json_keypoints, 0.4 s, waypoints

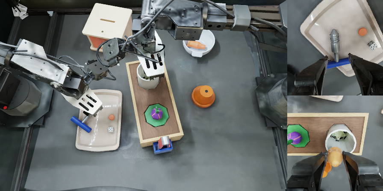R 41 0 179, 1 -1 -100, 98 20 0, 26. L -47 213 73, 0 -1 -100, -59 -81 1, 37. Camera -249 1 696, 37 4 -93, 2 -100 -4
{"right": {"points": [39.9, 0.6, 299.2, 17.9, -5.1, 179.1, 63.2, 4.3, 179.3]}, "left": {"points": [-46.6, 214.4, 192.7, -63.6, 189.8, 73.0, -30.0, 236.0, 72.4]}}

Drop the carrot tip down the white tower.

{"right": {"points": [50.8, 8.4, 288.2, 36.5, 7.2, 168.1, 66.3, 12.3, 168.3]}, "left": {"points": [-47.4, 216.7, 188.7, -63.8, 193.7, 68.7, -30.3, 239.4, 68.7]}}
